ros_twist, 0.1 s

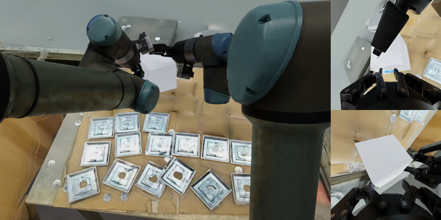R 707 49 124, 58 64 -51, -35 76 55, 88. L 654 123 106, 54 -15 -83, -81 -34 -47, 41. Camera -6 0 663, 64 3 -77, 2 -100 -2

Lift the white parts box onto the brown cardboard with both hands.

right_twist: {linear: {x: -0.005, y: 0.058, z: -0.023}, angular: {x: 0.00, y: 0.00, z: 0.00}}
right_gripper: {position: 0.088}
left_twist: {linear: {x: -0.005, y: 0.056, z: -0.026}, angular: {x: 0.00, y: 0.00, z: 0.00}}
left_gripper: {position: 0.041}
